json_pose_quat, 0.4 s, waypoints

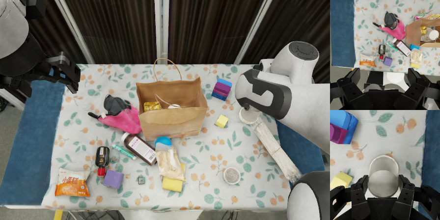R 566 -329 89, 0 0 -100, 6 -100 0, 54. L 404 221 464, 0 -1 -100, 14 -99 0, 85. Camera 200 -25 860, 40 4 -92, 6 -100 -2
{"right": {"position": [0.566, -0.329, 0.089], "rotation": [0.001, 1.000, 0.029, 0.000], "gripper": 0.054}, "left": {"position": [0.404, 0.221, 0.464], "rotation": [0.003, 0.998, 0.071, -0.002], "gripper": 0.085}}

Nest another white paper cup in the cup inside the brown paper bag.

{"right": {"position": [0.563, -0.316, 0.207], "rotation": [0.002, 1.000, 0.029, -0.001]}}
